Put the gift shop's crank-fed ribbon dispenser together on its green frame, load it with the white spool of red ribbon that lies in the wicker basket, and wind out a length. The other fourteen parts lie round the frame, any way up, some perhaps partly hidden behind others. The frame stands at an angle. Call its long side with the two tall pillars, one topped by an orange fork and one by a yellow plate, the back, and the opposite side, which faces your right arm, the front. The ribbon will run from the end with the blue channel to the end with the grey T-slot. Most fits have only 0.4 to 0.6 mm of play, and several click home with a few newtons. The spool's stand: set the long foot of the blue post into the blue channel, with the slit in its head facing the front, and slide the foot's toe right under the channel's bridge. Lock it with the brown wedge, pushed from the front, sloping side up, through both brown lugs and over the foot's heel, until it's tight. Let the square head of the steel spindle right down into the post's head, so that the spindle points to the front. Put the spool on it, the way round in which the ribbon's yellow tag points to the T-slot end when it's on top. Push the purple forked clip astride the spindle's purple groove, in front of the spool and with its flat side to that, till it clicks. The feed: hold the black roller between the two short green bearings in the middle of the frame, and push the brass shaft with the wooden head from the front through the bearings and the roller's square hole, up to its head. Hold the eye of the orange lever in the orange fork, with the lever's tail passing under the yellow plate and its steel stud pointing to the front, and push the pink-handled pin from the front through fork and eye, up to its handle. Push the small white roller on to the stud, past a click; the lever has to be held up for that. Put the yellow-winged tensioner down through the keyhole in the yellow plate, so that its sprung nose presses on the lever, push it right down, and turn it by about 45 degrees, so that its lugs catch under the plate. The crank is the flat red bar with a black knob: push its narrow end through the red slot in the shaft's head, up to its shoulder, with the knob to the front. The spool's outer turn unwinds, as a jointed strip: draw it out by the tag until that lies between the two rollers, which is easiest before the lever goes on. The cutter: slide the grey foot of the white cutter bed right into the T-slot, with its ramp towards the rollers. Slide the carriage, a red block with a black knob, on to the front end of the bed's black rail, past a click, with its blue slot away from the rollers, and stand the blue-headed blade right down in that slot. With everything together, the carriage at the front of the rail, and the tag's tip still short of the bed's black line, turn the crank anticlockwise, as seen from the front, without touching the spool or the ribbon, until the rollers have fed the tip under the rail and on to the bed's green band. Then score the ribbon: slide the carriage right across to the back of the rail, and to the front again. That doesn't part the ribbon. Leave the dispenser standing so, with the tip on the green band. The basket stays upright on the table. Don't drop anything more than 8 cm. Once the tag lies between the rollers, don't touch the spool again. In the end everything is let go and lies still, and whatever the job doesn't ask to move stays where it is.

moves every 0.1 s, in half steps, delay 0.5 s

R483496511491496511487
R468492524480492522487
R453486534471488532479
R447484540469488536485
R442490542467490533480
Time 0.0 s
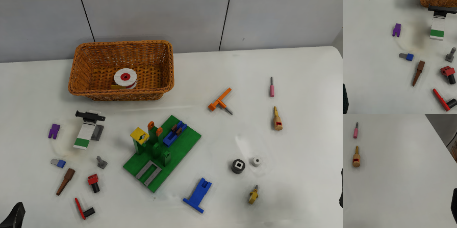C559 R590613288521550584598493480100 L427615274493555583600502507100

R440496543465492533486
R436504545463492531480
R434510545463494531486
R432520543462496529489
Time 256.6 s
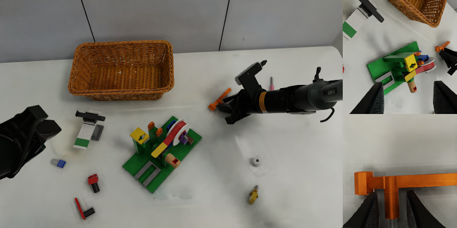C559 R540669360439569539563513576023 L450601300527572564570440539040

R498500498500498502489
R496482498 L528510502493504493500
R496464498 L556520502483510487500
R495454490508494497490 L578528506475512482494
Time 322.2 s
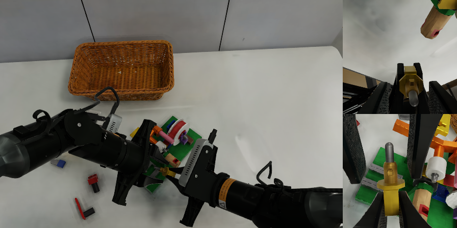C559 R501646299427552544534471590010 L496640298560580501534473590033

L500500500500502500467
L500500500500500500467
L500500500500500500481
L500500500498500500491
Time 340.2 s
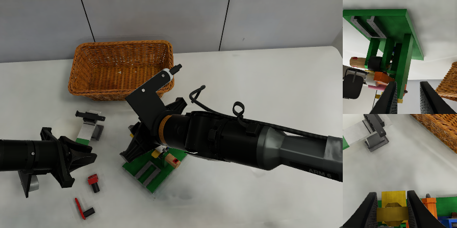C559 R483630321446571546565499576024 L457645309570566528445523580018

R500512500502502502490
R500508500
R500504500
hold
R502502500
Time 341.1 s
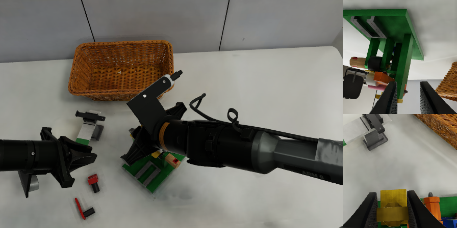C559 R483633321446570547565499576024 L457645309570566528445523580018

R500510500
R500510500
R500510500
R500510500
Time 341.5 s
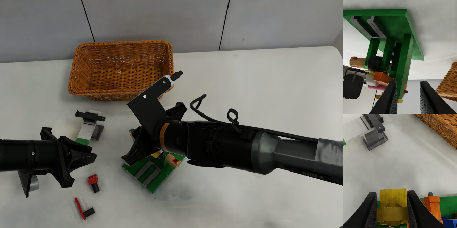C559 R483634321446570547565499576024 L457645309570566528445523580018

R502508500
R502506500
R502504500
R502504500
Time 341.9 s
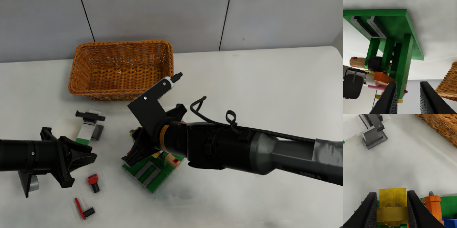C559 R483635321446570547565499576024 L457645309570566528445523580018

R502504500
R502504500
R502504500
R502504500
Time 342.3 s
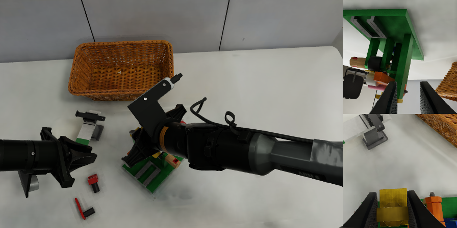C559 R483635321446569547565499576024 L457645309570566528445523580018

R502504500
hold
R502504500
hold
R502506502
R502510502
R502514502
R502514502498500498490
R502512502
R500512502
R500510500
R500506500
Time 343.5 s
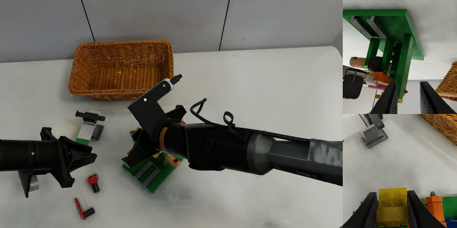C559 R483637321446570547565499576024 L457645309570566528445523580018

R500504500
R502504502
R502504502
R502504500
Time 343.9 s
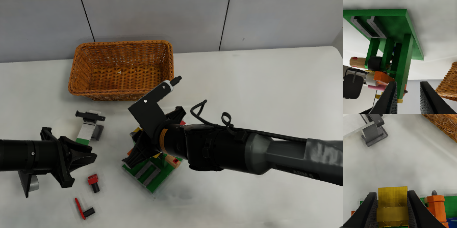C559 R483638321446570547565500576024 L457645309570566528445523580018

hold
R500504500500510500490
R502504500502522500490
R504504502500532498490
R504504504500536498490
R504504502500536498490
R504502502500536498490
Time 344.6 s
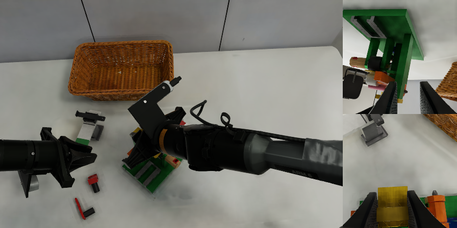C559 R483638321446570547565500576024 L457645309570566528445523580018

R504502502500538500490
R504502502500538500490
R504502502498538500490
R504502502498538500490
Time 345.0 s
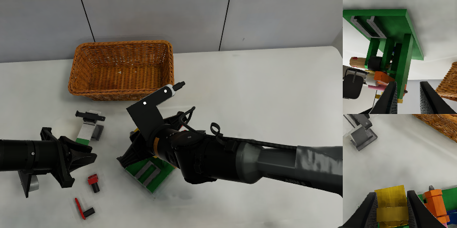C559 R483638321454570555576500565024 L457645309570566528445523580018

R504502502498538502490
R504502502498538502490
R504502502498538502490
R504502502498538502490
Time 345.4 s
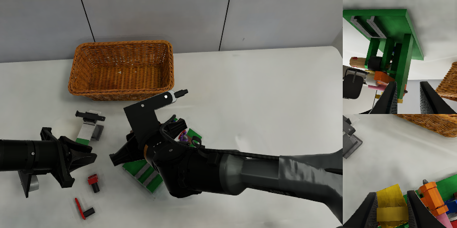C559 R484638321466569563587499549024 L457645309570566528445523580018

R504500502498538502490
R504500502498538502490
R502502500498528502490
R500502500498516502490
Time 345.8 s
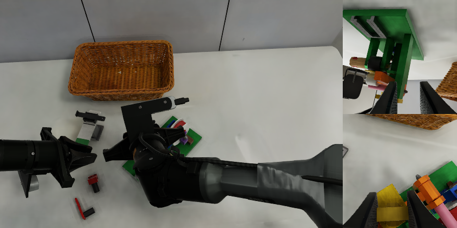C559 R484638322479569569595498531024 L457645309570566528445523580018

R498502498498506502490
hold
hold
R498502500498504502514
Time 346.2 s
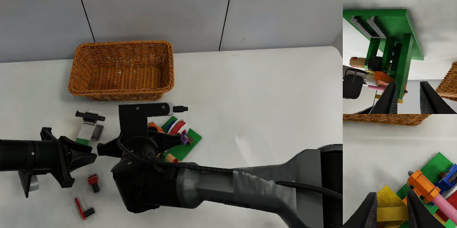C559 R484638322492569572599498512024 L457645309570566528445523580018

R498502500498502502509
R498502498498502502507
R498490500
R498486502
R498486502
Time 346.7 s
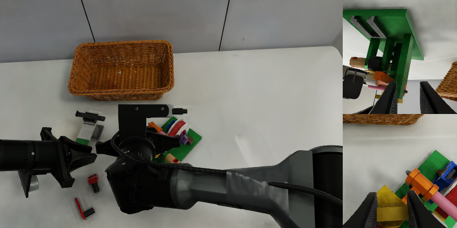C559 R485638322495569572600498509024 L457645309570566528445523580018

R501474490502498502500 L497504492503514508500
R504462478504496500500 L495510486507528515500
R516454477500498502500 L493512481510540521500
R528452478494500502500 L494512479512544523500
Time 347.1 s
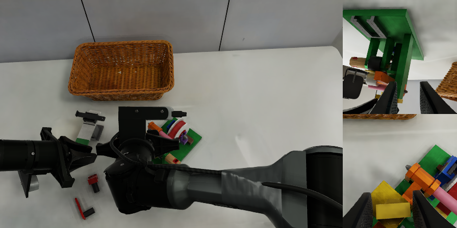C559 R485641321496570571600498507033 L457645309570566528445523580018

R553450488481506507500 L494510477512546523500
R572450498473508510500 L492510477510546523500
R560466503479506506500 L495504484507532515500
R562468505475506510500 L495506484507532515500
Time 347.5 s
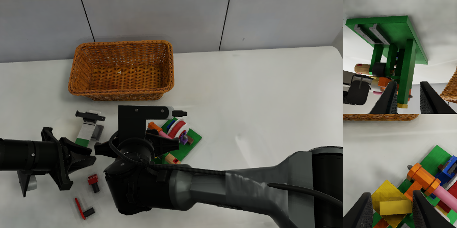C559 R484638320494570571600500508033 L456646307569569524451519585018

R564468505471504514500 L493506481507536517500
R550476500477502510500 L495504488505530514500
R550468504479502514500 L493506485507532515500
R554462502474502520500 L493508483509536517500
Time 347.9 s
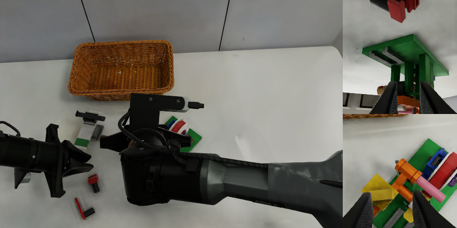C559 R490629318491576564600508504033 L454649304563576513470508595018

R564452503468502526500 L492510479510542521500
R568448503468502526500 L489508481510544523500
R546464500478500518500 L489504491509530517500
R522482496489498507500 L489504493511530517500
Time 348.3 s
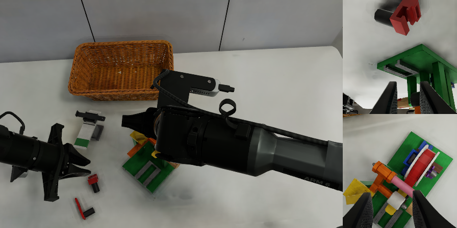C559 R499623319489584553599515498033 L453650302558581506486503599018

R508492495 L487504491512534521500
R504496496 L487506491514542523500
R502494496 L485506491516544525500
R502494496 L483506493516544525500
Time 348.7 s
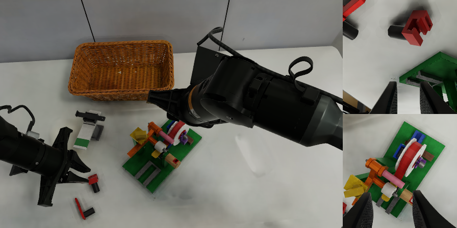C559 R509616321478589540595528490033 L452652298550587497508499600018

R502494496 L483506493516544525500
R502496498 L483508491516544525500
L483510487516544525500
L483510485514544525500
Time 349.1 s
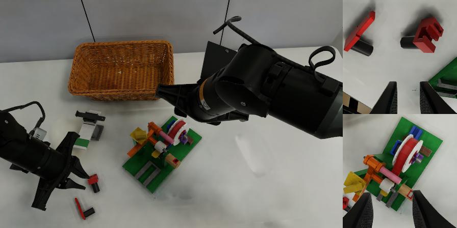C559 R510615320476590536595530489033 L451654295540591491528497596018

L485510487514542523500
L489506493511530517500
L488504495511528515500
L488504495513530515500
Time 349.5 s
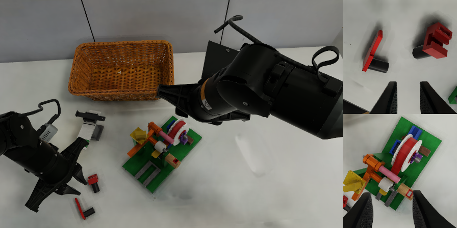C559 R511614320476590536595529490033 L449655293525596489551496586018

L490504495511526515500
L490506495511528515500
L490506495513532517500
L490504495513528515500
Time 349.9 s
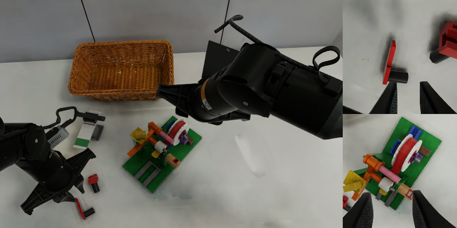C559 R511614320476590537595529490033 L447657291512599490569499573018

L492500501509516509500
L496498504506506504500
L500498506
L500496506
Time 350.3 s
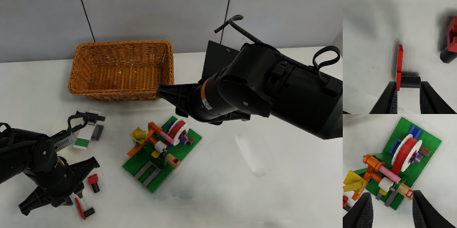C559 R511614320476590537595529490033 L446658289502600493580503560018

L500496506
L500496506
L500498504
L500498504
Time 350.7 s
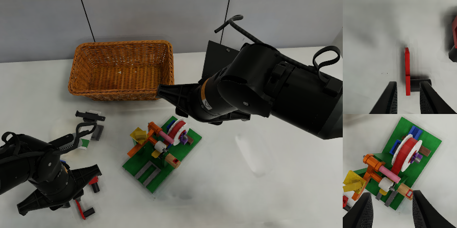C559 R511614320476590537595529490033 L444659288496600496585505552018

hold
hold
hold
hold
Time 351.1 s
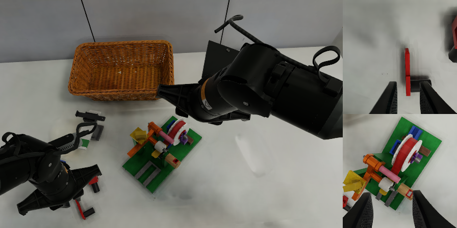C559 R511614320476590537595529490033 L444659288496600496585505552018

L498520500
L498536502
L498538502498498498500
L496538500
L496534498
L496532496
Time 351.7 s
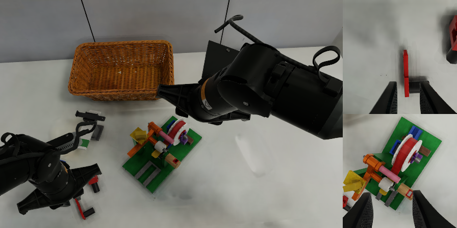C559 R511614320476590537595529490033 L444659289496600498585504552018

L498528496
L498520496
L498520496
L496520496
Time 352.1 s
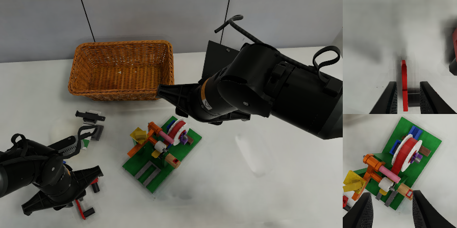C559 R511614320476590537595529490033 L444664290497600498585503552018

L496522496
L496522496
L496516496
L496510496
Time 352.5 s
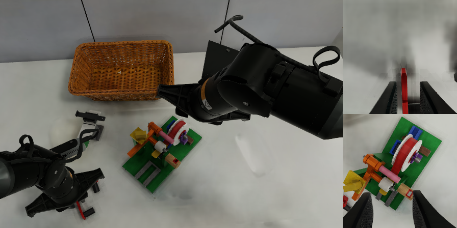C559 R511614320476590537595529490033 L444667290497600499585503553018

L496506496
L496506494
L496506494
L496506494
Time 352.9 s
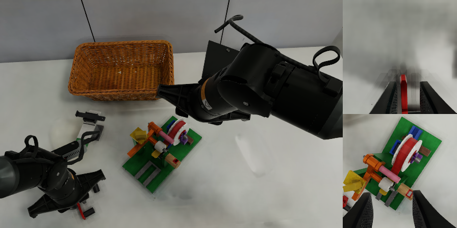C559 R511614320476590537595529490033 L445670290498600498585503552018

L496506496
L496504498
hold
hold
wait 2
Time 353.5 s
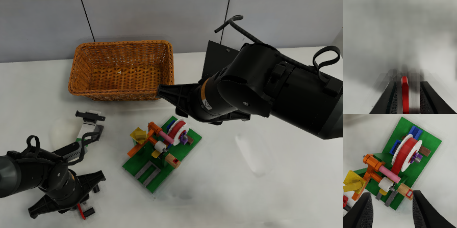C559 R511614320476590537595529490033 L444671289497600498585503552018

L500500500500500500481
L500500500500500500481
L500500500500500500494
hold
hold
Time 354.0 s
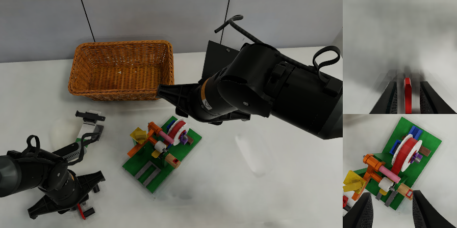C559 R511614320476590537595529490033 L444671289497600497585504553018

hold
R496504498506484498500
R494508494512470495500
R493510493519458491507
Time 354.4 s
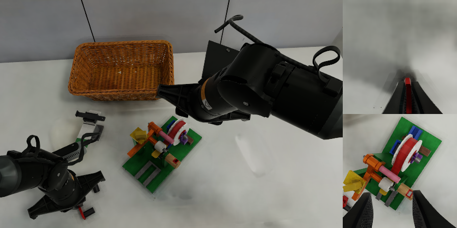C559 R511614320476590537595529490033 L444671289497600497585504553004

R491510493521454492507
R488508495523452492500
R490508495525452492500
R490508495527454492500
R491508493527454492500
R491508493527454490500
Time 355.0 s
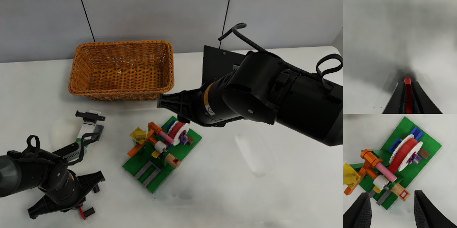C559 R511616319473589537596526506037 L444671289497600497585504553004

R490506495529454490500
R491506493529454490500
R493506493529454490500
R493506491531454490500
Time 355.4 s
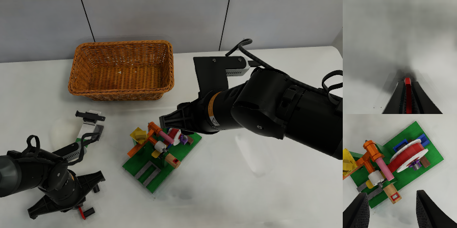C559 R511618317468586539592520533039 L444671289497600497585504553004

R493506491531456490500
R493506489531456490500
R493506489531456490500
R493504489533456491500
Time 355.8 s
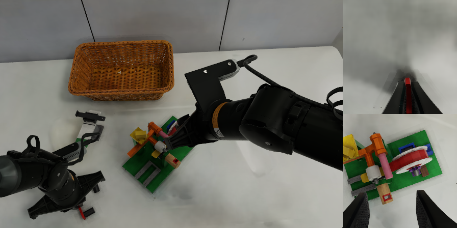C559 R510620315462583541582509556039 L444671289497600497585504553004

R493506487533456491500
R491506487533456491500
R491506487535456491500
R489506487535458491500
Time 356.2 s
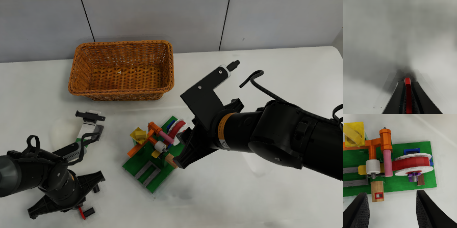C559 R510623313457579543566496575039 L444671289497600497585504553004

R487508487535458491500
R487508489535458491500
R485508489535458491500
R485508487535460493500
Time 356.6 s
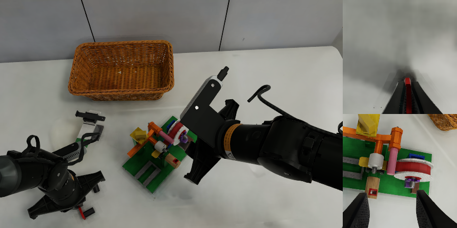C559 R510625311451575544546480586039 L444671289497600497585504553004

R485510485535460493500
R485510483535460495500
R485508483537460493500
R485506481537460495500
